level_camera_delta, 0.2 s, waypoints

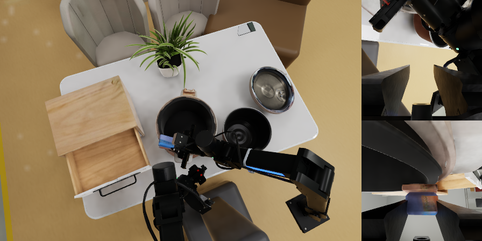R -33 821 145, -84 50 22, -25 -1 -97, 35. L 62 727 25, 56 75 36, 59 -66 46, 33. Camera 1064, 0 96 28, 100 0 0

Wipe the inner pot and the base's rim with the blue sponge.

R475510535499505496465 L500500500500500500501
